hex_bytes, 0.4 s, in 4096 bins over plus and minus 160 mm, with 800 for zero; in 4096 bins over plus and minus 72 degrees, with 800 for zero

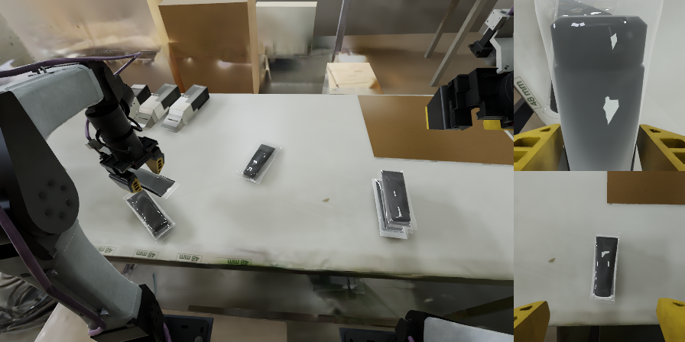R 298 242 278, 3 87 49, 100 1 -7, 72. L -283 427 336, 2 100 -7, 46 6 88, 50. Camera 551, -4 77 63, 100 5 0

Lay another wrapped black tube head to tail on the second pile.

8008008008008008003C67C56A7A5C7F88018E587C
